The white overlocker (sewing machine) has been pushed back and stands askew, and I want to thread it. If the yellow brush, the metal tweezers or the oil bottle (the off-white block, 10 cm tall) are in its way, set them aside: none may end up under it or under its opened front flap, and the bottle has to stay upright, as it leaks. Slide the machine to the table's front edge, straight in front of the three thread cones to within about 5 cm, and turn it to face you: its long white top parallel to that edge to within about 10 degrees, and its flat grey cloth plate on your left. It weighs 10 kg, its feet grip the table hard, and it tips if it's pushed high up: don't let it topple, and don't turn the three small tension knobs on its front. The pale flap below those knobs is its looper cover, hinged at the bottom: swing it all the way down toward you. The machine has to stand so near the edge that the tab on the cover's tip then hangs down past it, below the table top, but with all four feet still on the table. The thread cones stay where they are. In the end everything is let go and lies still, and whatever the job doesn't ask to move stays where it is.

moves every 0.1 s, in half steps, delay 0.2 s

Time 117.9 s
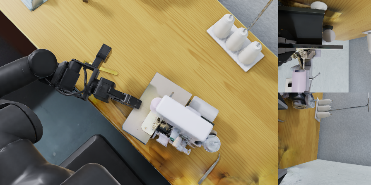C578 R557722222561528574577498437107e465677124 L497738294592506461505400497009e382699285

L519440491495500485492
L518446493494500484492
L516448494494502484492
L516448494494502484492
L516448494494500484492
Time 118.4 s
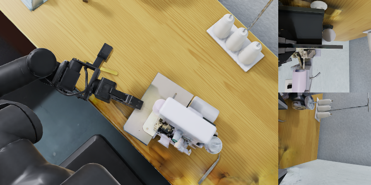C578 R557722222561528574577498437107e465677124 L498736293592508461507400495009e381699285

L516448494494500484492
L516448494494500484492
L516448494494500484492
L519444491495500485492
L521438490497500487492
L522434489497502487492
L500500500500500500492
L500500500500500500491
L496504501501500502491
L497502500501500502491
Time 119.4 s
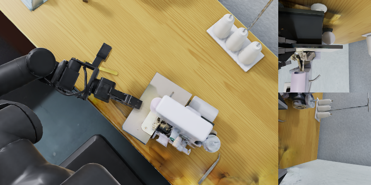C578 R557722222561528574577498437107e465677124 L497738294591512461510401494010e381698285

L500494500499500496491
L506484498498500491491
L512476495495500488491
L516468494494500484491
L518460493493500482491
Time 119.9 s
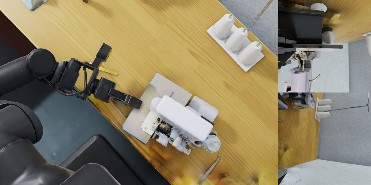C578 R557722222561528574577498437107e465677124 L497738294592511462509401494010e381698284

L519452491493500480492
L518444493493500477492
L515438493492500475492
L525424486493500477492e503508492
L530424482497502487492
